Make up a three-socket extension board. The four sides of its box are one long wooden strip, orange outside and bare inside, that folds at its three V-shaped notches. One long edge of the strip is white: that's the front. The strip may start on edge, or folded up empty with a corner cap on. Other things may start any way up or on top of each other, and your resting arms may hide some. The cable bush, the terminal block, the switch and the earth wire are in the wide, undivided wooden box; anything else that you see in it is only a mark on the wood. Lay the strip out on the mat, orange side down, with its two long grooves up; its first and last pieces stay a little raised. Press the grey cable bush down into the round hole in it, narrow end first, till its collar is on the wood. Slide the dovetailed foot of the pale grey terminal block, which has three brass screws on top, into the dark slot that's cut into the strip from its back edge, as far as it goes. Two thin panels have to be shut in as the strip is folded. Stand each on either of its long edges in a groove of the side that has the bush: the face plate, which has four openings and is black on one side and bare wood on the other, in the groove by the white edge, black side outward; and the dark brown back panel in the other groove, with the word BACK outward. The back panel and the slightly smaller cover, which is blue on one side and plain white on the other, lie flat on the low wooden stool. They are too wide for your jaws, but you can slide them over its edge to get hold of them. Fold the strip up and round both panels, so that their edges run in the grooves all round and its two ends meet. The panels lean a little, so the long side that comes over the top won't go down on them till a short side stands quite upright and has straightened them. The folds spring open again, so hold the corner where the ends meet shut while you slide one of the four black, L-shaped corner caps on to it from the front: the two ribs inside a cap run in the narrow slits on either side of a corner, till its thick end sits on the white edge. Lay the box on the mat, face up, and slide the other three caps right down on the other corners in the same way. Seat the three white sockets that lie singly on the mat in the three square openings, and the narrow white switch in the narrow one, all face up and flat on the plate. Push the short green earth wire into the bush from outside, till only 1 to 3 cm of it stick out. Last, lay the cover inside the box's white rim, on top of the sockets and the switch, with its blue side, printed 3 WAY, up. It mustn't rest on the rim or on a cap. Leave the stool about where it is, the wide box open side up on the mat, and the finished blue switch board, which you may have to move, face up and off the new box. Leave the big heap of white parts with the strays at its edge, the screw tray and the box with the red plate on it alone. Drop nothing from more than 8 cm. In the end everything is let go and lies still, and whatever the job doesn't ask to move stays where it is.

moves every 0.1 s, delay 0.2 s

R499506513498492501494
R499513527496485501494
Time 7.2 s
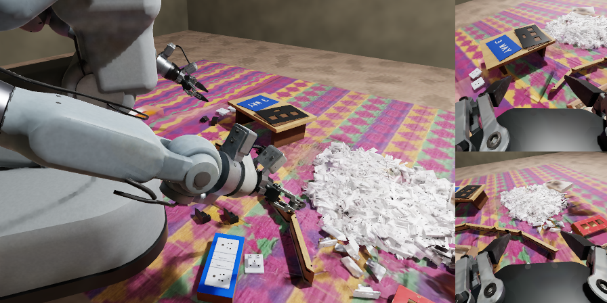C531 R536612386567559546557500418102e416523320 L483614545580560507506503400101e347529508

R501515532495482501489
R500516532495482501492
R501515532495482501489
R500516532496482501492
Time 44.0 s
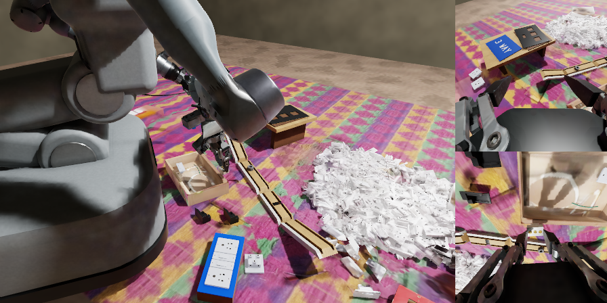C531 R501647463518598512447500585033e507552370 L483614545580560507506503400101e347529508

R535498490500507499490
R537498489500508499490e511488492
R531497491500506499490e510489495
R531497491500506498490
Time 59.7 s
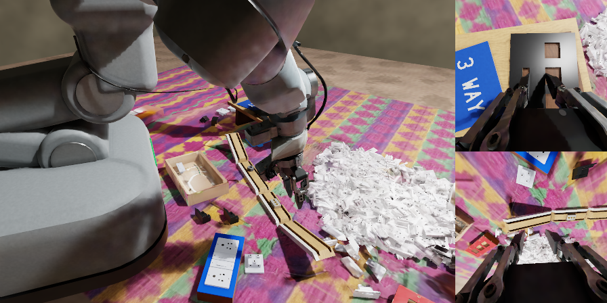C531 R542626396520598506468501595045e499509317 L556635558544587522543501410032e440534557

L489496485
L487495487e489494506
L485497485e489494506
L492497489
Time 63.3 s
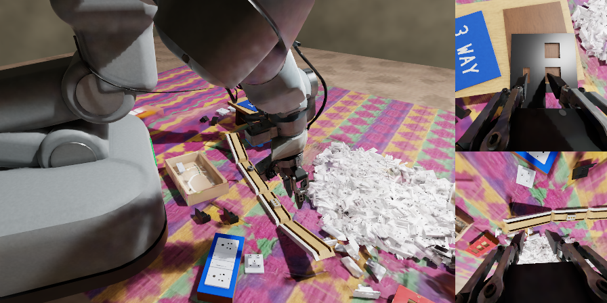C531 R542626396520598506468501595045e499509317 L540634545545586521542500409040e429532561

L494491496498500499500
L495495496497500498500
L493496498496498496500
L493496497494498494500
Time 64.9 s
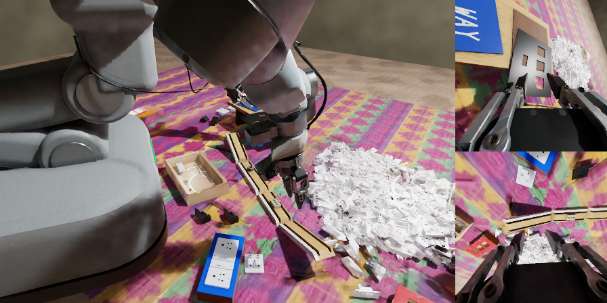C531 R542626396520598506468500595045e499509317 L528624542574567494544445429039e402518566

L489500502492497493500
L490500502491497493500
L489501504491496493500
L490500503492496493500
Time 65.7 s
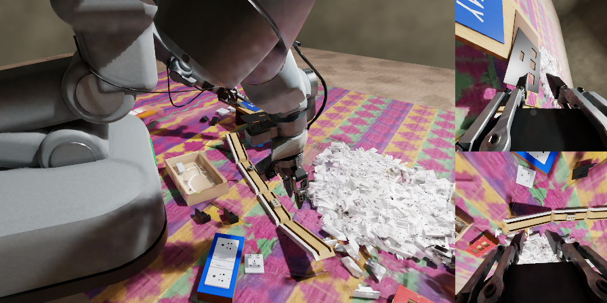C531 R542626396520598506468500595045e499509317 L521620542589543486532418453037e396519565

L490499502492497493495
L489501501491497493495
L489500502490496492500e491516488
L488500501489495491500
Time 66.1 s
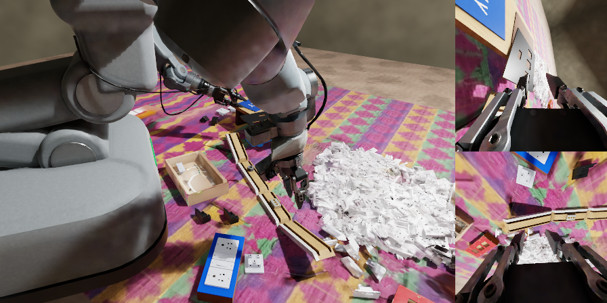C531 R542626396520598506468500595045e499509317 L518619542593532485525410464035e394522563

L486500502488495491500
L486501502488496491500
L488502503489496491500
L489503502491496492500
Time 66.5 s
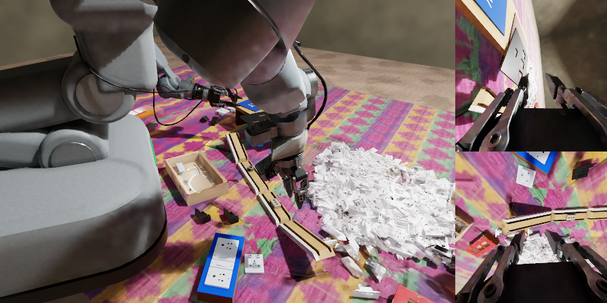C531 R542626396520598506468500595045e499509317 L514617542598514487512402484033e391530557

L490504502493497494500
L492505502494497496500
L494505502496498497500
L495505500497499498500
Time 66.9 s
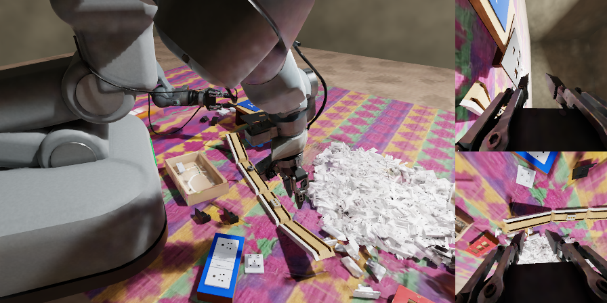C531 R542626396520598506468500595045e499509317 L511617542599503490502400497033e390536552

L497507501
L499508500
L499509500
L499508499
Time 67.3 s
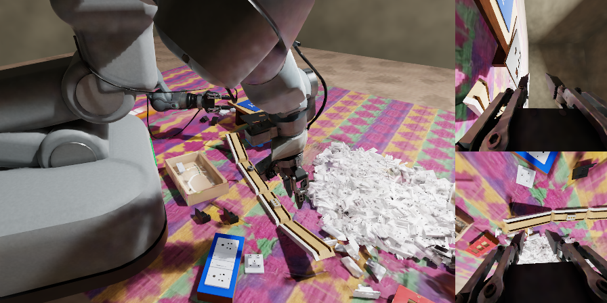C531 R542626396520598506468500595045e499509317 L510619542600501491501400499033e391539550

L499506499
L499502498e498504495
L499501498e498503496
L498501499
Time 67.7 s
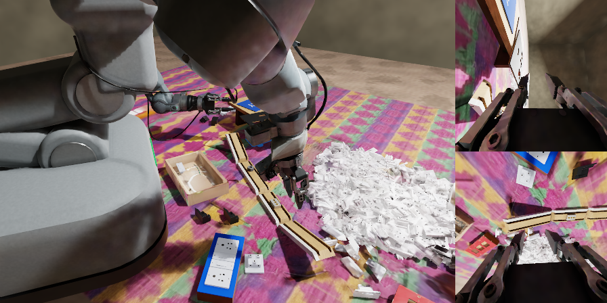C531 R542626396520598506468500595045e499509317 L510621543600501491501400499033e391540549

L499501499
L499501499
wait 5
L501515499
L502530498
L502526500
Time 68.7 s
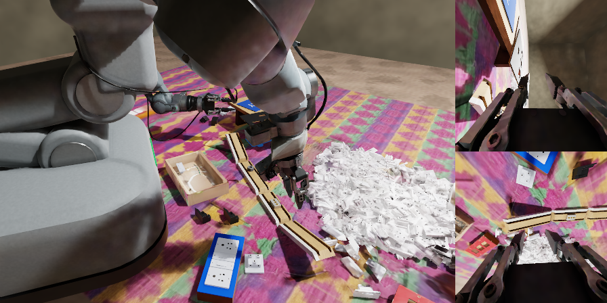C531 R542626396520598506468500595045e499509317 L510622542600500491500400499033e392543547

L505524504
L509525503
L507518500
L511508502
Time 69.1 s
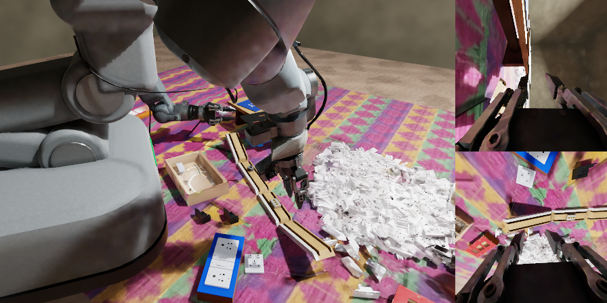C531 R542626396520598506468500595045e499509317 L512633541600500491500400500033e397550541

L516502502e508507493
L518500498e508508493
L512499503
L510499503
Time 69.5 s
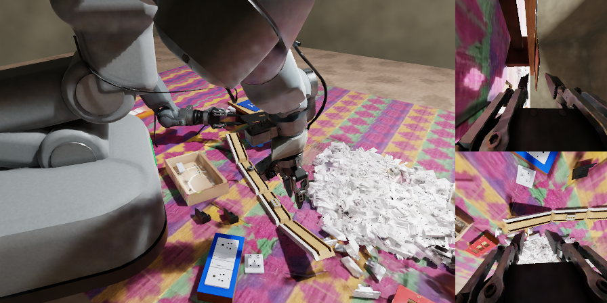C531 R542626396520598506468500595045e499509317 L517636540600501491501400500033e402554538

L510499501
L510499500
L509500501
L508500501
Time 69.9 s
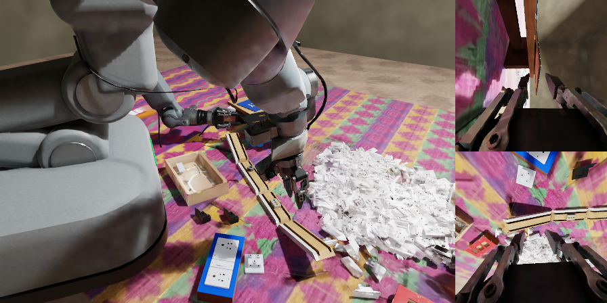C531 R542626396520598506468500595045e499509317 L520636540600501491501400499033e403555537

L508499500
L507499500
L505499500500500499468
L502500500500500499468
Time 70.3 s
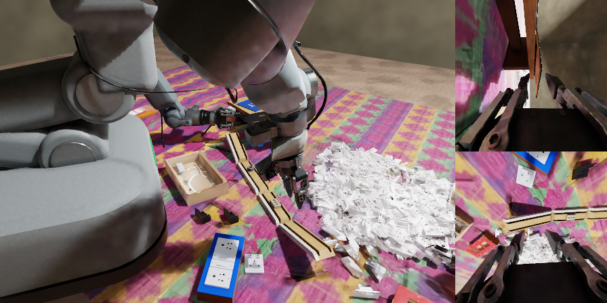C531 R542626396520598506468500595045e499509317 L523636540600501491501400499033e405556537

L501500501500500500480
hold
hold
hold
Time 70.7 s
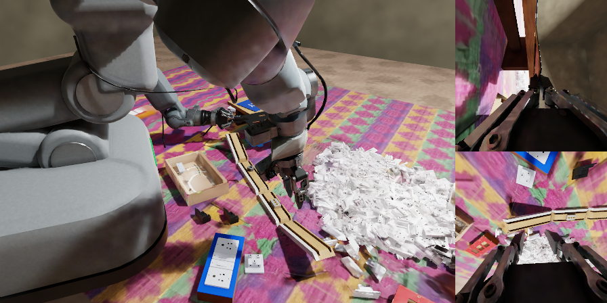C531 R542626396520598506468500595045e499509317 L524636540600500491500400499004e405556537

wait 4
L500490500
L500480500
L499479497501501498498
L501484494503503497498
L500490492505505497498
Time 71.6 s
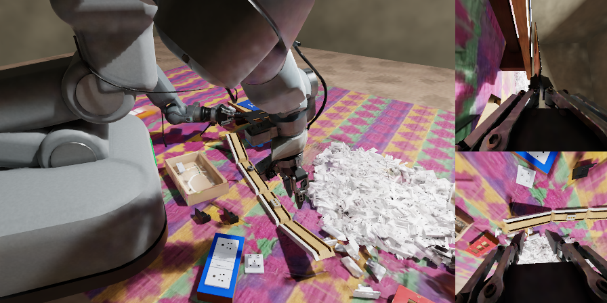C531 R542626396520598506468500595045e499509317 L523632541600501491501400499004e403553540

L499491493507506497498
L499493491510507496498
L499494490512508495498
L499497488513510494498
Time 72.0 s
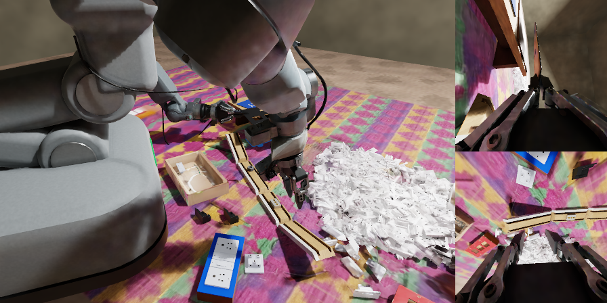C531 R542626396520598506468500595045e499509317 L523628537599498483497400491004e403552542

L499498487514512494498
L499500489513510495498
L499499491511508496498
L499499489510508496498
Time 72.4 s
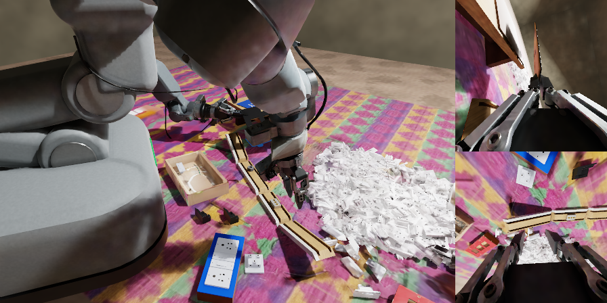C531 R542626396520598506468500595045e499509317 L522627532595496468487405473004e407552543

L499498489510508495498e507503498
L499499491510508495498e507502498
L500498492509508495498
L500498492510508496498
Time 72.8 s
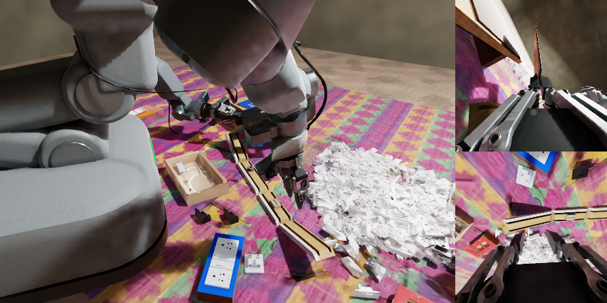C531 R542626396520598506468500595045e499509317 L521627526589496454476411460004e412552543

L500499490510508496498
L499498489510508496498
L499498489510508495498
L499498489510509495498
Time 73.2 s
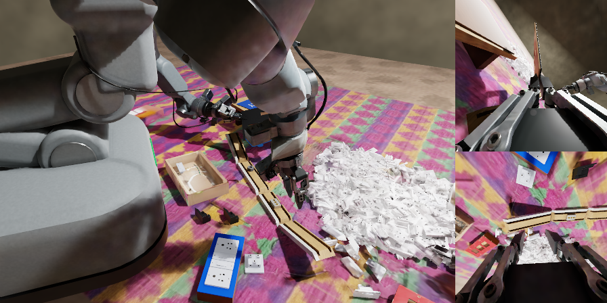C531 R542626396520598506468500595045e499509317 L521628523584499445468418452004e415551544

L499498489510509496498
L499498490510509496498
L498498489510509495498
L499497487510508495498
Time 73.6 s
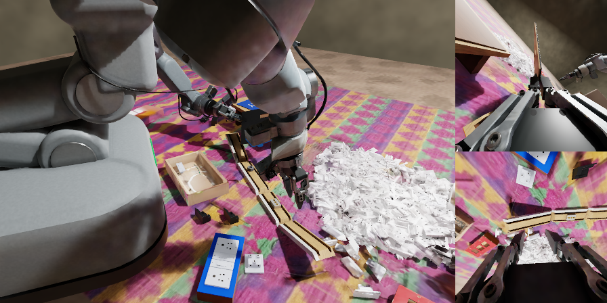C531 R542626396520598506468500595045e499509317 L520628519576504435457428445004e417550547

L499498488510508496498
L499497487509509495498
L500497487509509495498
L499498488510509496498
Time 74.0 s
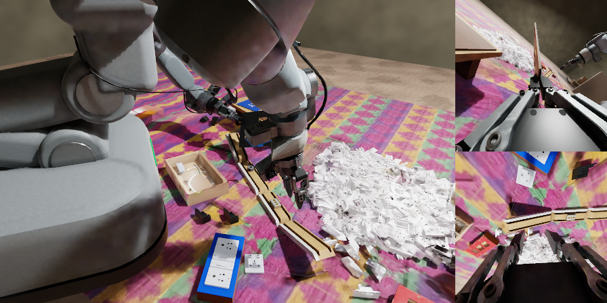C531 R542626396520598506468500595045e499509317 L519628514567510427445441441004e419546550

L499497489510509496498
L499496488509509495498
L499496487509509495498
L498497487510509495498
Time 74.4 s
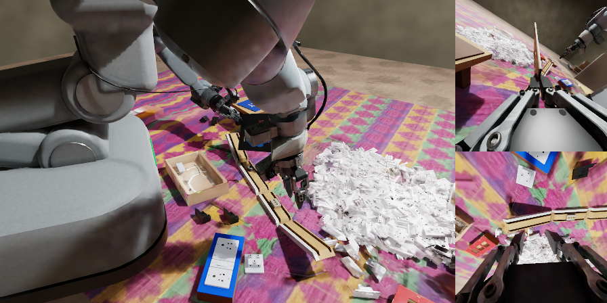C531 R542626396520598506468500595045e499509317 L519628511560518422436452440004e421543553

L499497487510509495498
L499497486509509496498
L499496486509509496498
L498496487509509495498e499494504
